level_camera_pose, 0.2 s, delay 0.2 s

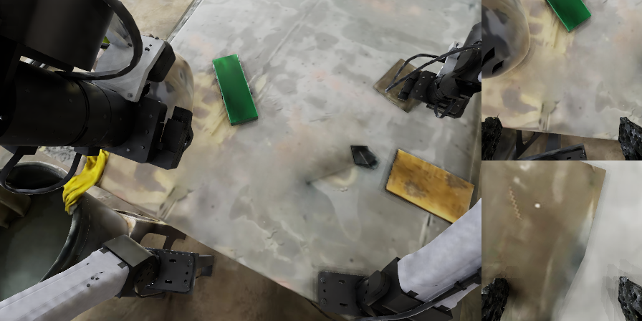R 434 538 368, 19 90 38, 88 2 -47, 88. L -134 282 163, 14 91 40, 94 1 -35, 93. Camera 552, -6 93 37, 100 6 0
R608634342519590538588502453088 L467571291514591540594501465093

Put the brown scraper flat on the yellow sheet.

R609636345521588541586503450088 L467571291514591540594501465094
